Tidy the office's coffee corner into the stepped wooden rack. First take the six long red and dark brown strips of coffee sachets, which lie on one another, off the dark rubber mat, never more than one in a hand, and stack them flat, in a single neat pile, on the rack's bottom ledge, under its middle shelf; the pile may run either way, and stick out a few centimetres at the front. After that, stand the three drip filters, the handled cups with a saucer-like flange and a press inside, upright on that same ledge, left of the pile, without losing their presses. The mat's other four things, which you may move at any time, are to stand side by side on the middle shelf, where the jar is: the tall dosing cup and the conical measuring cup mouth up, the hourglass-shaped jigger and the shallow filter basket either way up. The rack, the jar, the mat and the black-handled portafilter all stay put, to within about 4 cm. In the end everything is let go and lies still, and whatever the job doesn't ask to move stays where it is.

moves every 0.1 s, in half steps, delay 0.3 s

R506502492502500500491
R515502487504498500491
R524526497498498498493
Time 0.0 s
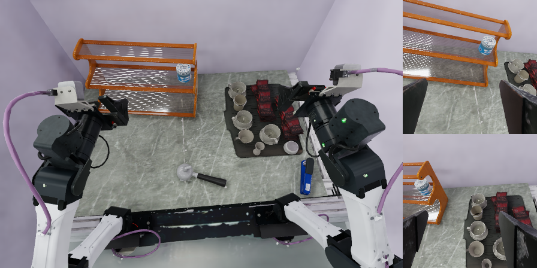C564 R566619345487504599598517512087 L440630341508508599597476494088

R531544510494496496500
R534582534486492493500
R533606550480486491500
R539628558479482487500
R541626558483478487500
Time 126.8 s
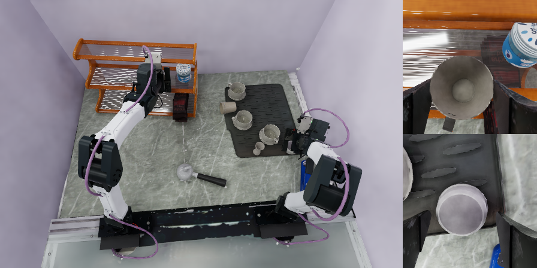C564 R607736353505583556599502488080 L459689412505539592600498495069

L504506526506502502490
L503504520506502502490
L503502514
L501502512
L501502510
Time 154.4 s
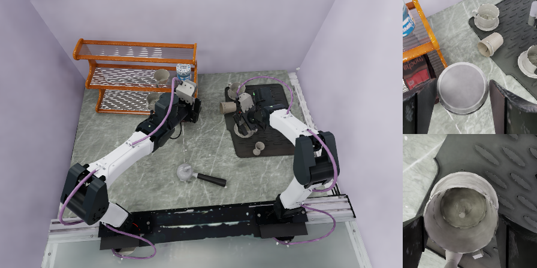C564 R546724373459585534565501576075 L487680377541532585590500456062

R386472489502434508490 L333526544492458502490
R402470492502446508490 L339526549492462502490
R426472494500460508490 L359530552494470502490
R442470493500470508490 L376534559494476502490
R460472494500478508490 L407524555498486500490
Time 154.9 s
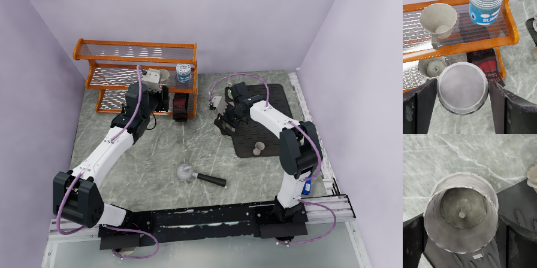C564 R526724372449584517532501595075 L457680386518535592598500481062

R472474492500484508490 L427506552504492500490
R480474495500488508490 L452490537506498500490
R480474497500490508490 L466480528508500500490
R480474497500492508490 L483480517508502500490
R480474499500492508490 L491482510506502500490
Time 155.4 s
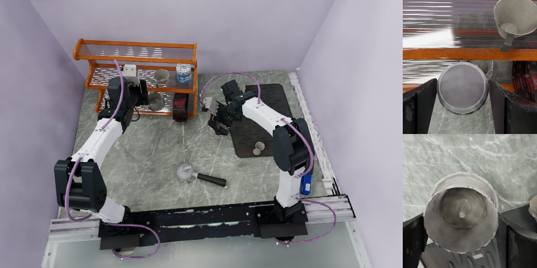C564 R522723371448584512523501597075 L437688396504540592600499496062

R480478499502492508490 L496488506
R486486497500494506490 L496490506
R492496494 L494492506
R498498496 L494492506
L494492504
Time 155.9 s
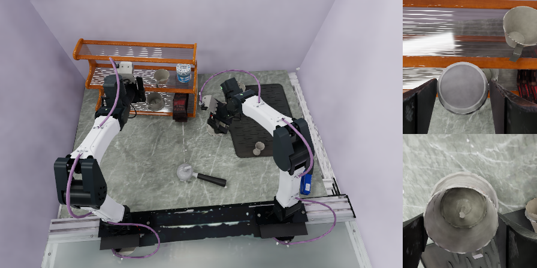C564 R519720372445583511520501598075 L436687397505538592600499495062

L496494502
L498496502
hold
hold
hold
